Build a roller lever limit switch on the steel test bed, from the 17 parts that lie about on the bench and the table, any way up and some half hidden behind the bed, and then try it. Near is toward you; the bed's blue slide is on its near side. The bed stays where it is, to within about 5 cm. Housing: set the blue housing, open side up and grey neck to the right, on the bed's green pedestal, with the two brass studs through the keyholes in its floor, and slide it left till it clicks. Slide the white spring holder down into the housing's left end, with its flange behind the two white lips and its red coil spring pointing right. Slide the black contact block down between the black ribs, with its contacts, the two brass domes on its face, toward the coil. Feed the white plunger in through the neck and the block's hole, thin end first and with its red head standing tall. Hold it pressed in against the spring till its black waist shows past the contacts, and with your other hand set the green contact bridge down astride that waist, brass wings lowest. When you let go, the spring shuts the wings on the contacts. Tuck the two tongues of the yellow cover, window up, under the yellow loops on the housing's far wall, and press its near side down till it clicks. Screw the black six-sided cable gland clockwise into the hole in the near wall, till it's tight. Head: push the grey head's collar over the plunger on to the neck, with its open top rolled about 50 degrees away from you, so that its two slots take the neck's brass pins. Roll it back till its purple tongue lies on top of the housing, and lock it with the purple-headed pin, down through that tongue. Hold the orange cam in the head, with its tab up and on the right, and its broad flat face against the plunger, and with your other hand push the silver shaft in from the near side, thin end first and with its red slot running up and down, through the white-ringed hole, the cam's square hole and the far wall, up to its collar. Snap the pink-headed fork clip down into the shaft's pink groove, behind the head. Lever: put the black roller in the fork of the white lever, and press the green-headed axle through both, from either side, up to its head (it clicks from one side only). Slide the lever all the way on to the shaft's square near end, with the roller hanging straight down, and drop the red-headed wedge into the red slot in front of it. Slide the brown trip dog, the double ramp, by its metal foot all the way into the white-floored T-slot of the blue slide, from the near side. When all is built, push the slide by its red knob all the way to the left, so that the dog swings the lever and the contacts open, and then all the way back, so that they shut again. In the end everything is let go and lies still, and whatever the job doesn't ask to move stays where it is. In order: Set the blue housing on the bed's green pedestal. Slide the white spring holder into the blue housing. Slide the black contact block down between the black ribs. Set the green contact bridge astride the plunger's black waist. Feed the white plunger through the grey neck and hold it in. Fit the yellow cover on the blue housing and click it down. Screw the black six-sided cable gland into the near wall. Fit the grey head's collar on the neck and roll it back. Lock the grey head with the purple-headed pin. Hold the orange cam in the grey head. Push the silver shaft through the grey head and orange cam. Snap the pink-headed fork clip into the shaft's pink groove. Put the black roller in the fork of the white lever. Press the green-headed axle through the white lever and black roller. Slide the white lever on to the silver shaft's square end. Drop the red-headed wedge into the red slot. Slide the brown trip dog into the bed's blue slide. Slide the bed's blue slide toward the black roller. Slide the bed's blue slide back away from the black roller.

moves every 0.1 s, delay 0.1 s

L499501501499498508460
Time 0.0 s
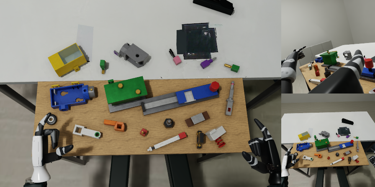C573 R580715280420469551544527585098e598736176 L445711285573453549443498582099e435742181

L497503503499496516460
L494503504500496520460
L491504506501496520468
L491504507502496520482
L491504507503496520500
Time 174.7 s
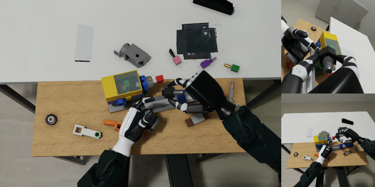C573 R522694307408537512494454589029e612713247 L511703300554426540511554584048e441745220

L514495504497503493500e509499511
L510497503498502496500
L507496503
L505495503499501498500
L506494504
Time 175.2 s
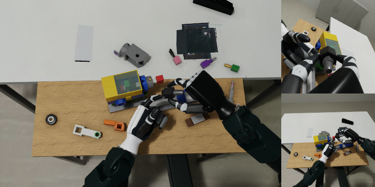C573 R522694307408537512493454588029e612713248 L515701301550424541518556581048e445745223

L506494504499501498500
L506494504
L504496503e500498509
L503499502e498498507
L503499500
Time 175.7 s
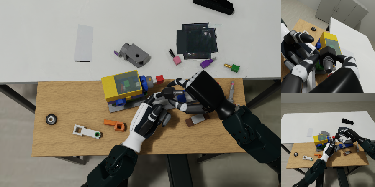C573 R522694307408536512493454588029e612713248 L517698302548423542520556580048e447744226

L501501501
hold
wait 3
L504495504497500500500
L508489507495501500500
L511483506
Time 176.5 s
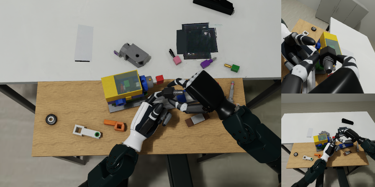C573 R522694307408536512493454588029e612713248 L518699304549425545520560578048e447744228

L510480506
L508486506e502493519
L506490504e498493517
L504494501502501500460
L502498500501500500460
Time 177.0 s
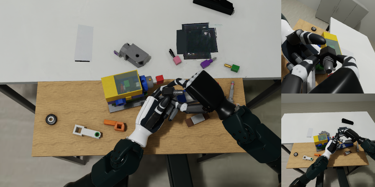C573 R522694307408536512493454588029e612713248 L522693306548425545521560577048e449742235

L500500500500500500476
L500499499500500500476
L501499499500500500476
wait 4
R501500500500501500523
R501500500500501500523
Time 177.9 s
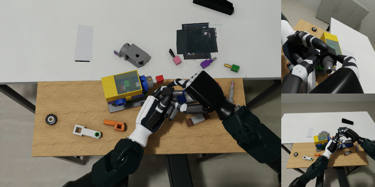C573 R521694307408536512493454588029e612713248 L522693307548425545521560578030e449741236

R500500500500500500517
hold
hold
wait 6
R513501502
R524501503
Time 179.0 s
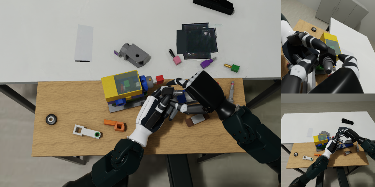C573 R521693307408536512493454588039e612713248 L522693307548425545521560577030e449741236

R536503502501504501500
R541507499502507501500
R539510496501507502500 Le494497505
R538511491500506502500 L499498500504496502490e497498504
R538511487501507502500 L498496500507493505490
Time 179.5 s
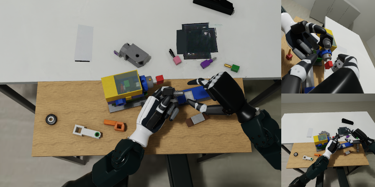C573 R537692307407531519500449586039e620712237 L522693306548425544520559578030e449741236

R539511485501508502500 L498495499507491506490
R525512489499505501500 L499497499504494503490
R525512489499504501500 L499497498504495503490
R531508487501505503500 L497497498506492505490
R538507485502508503500 L497497498507491505490
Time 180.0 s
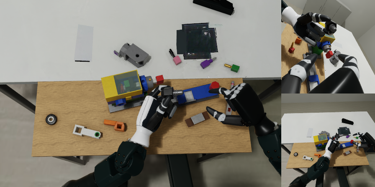C573 R551693301408525529511445583039e627713223 L521691306550425543505552585030e450741236

R524512489499505501500 L499498498504495502490
R523512487499505501500 L498499497504495503490
R529508485501506503500 L496499497506492505490e508504491
R536509483501507503500e505500460 L496499497506491506490e510505489
R523512488499505501500e502501472 L498501498503495503490
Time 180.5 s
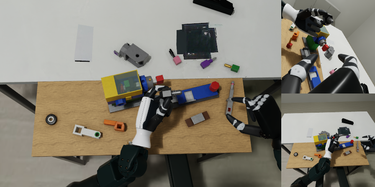C573 R565694295410518539522441578039e631712209 L520689305551424540490541591030e452742235

R524512488499506502500 L497500498504495503490
R528509485501506503500 L495499497506492505490
R535509483502508504500 L495499496507491506490
R523512488499506502500 L498500497504495503490e507504490
R523512488500507503500 L497500497504494504490e508504488
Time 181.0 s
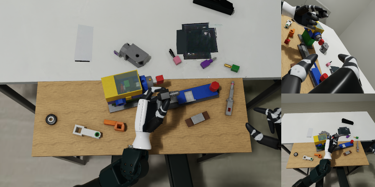C573 R578695289413512549533440573039e632712196 L519689303553425539477531592030e454743232

R528509485503510504500 L494500496507490507490
R525508487502509504500 L494500497506492506490
R511511492499504502500 L495501496506492507490
R503506496 L494500494509489510490e503504488
R501501499 L493502493509488512490e503504485
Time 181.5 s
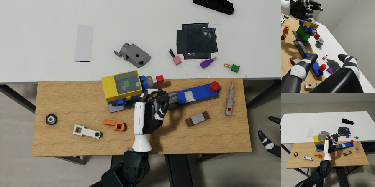C573 R587698284418506557543440567039e630712186 L517688301557427538461516590030e455744229

L492504494508488511490
L492504494509489512490
L492503494509489512490
L492503494509489513490e500504486
L492504494509489513490e503504482
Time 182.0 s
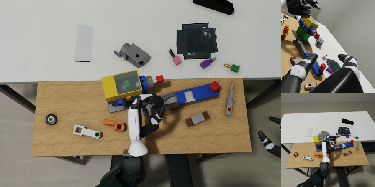C573 R587698284418506557543439567039e630712186 L514688298564433538442490581030e454745225

Re504495501 L490506495507488513490
Re504494501 L491505494507489513490
L491504493508490514490
L490504493509490514490e495502487
L491505493509490515490e497503484
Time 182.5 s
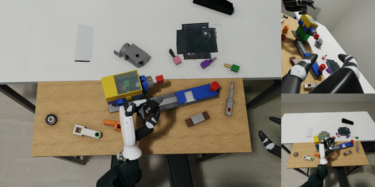C573 R587698284419506558543439567039e631712186 L511690295572444542433464565030e452746221

L490507494507490514490
L491507494507491515490
L491506494507491516490
L491506494507491516490e493501486
L492506493507491516490e497502482
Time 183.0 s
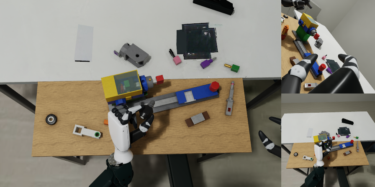C573 R587698284418506558543439567039e631711186 L507693293577458548437438547030e447746216

Re504495501 L490507494506491515490
Re504494501 L491507493506492515490
L490508494506492517490e491500486
L491509494506492517490e494500483
L490510494506492516490
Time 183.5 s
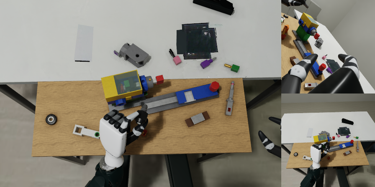C573 R587698284418506558543439567039e632710187 L504697290579474556452417529030e443747210

L492510494506493517490
L491511495505493518490
L491511495505493518490e494499484
L492512495505493518490e497499482
L491514496504493516490
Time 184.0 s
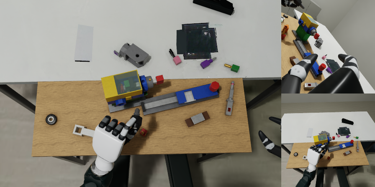C573 R587698284419506558543439567039e632710187 L500701288576490564474405516030e439746205

L492515496504494517490
Re504495501 L492516496503494519490
Re504494501 L492517497503494519490e492497487
L492518497504494518490e495498487
L492521498503494518490
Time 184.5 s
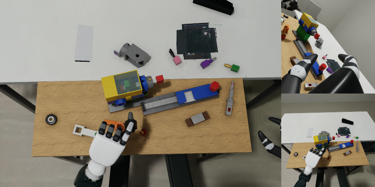C573 R587698284418506558543439567039e633709187 L496710287567509574506400506030e434745200

L493524499502494518490
L493528501502495519490
L494529502502495518490
L496521502501497512490e500499494
L498518502500498508490e504501495
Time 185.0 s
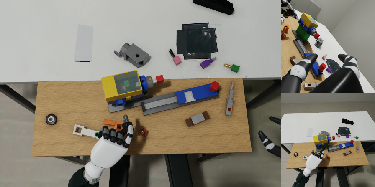C573 R587698284419506558543439567039e633708187 L493721288554523581535406503030e431743196

L499517502501498507490
L500516501501499507490
Re504495502 L500513501500499506490
Re504494502 L500509500500500504490
L499505503
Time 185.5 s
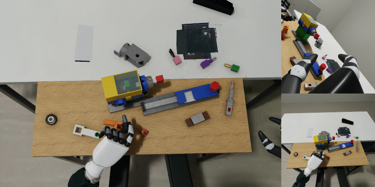C573 R587698284419506558543439567039e633708187 L492728290549528583545411504030e432744195

L499503505e504502503
L499501506e505502504
L500500507
L500499507
L501499504
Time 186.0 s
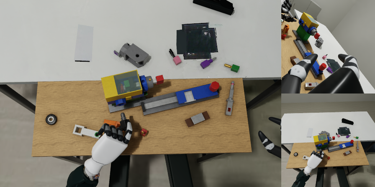C573 R587698284419506558543439567039e634707187 L491730292547530583546412505030e433744196

L502499501
L502499499
L502499499
L502499499
L502499499
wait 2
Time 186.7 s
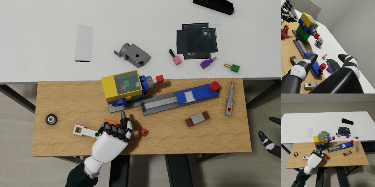C573 R587698284419506558543439567039e634707187 L491730293548529583547412505030e433744198

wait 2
L500499503
L499499506501500500490
L498499506
L497499506
L497499507501500499490
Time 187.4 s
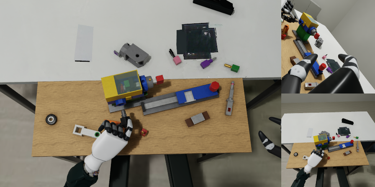C573 R587698284419506558543439567039e634707187 L491730295548529583546412504030e433744199

L498499506
L498499506
L497499507502500500490
L497498506
L497499505
